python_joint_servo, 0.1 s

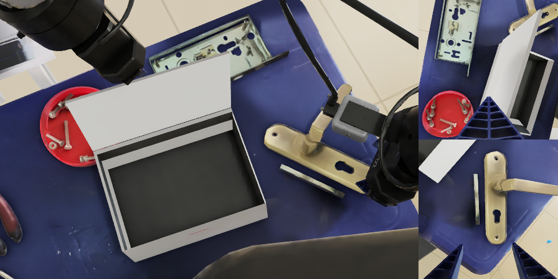R joints -77 -79 96 -125 -67 45 -73, 301 -207 131, 16 24 -96, 84 -55 0, 60. L joints -65 41 -40 -76 82 87 106, 437 81 209, -3 -41 -91, -83 -50 25, 0. Camera 131 30 905, 28 -3 -96, -12 -99 0
right.servo_j([-1.346, -1.381, 1.677, -2.190, -1.164, 0.778, -1.283])
right.gripper.move(0.060)
left.servo_j([-1.132, 0.718, -0.690, -1.320, 1.428, 1.511, 1.852])
left.gripper.move(0.000)

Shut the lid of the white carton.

left.servo_j([-1.064, 0.771, -0.683, -1.539, 1.427, 1.513, 1.723])
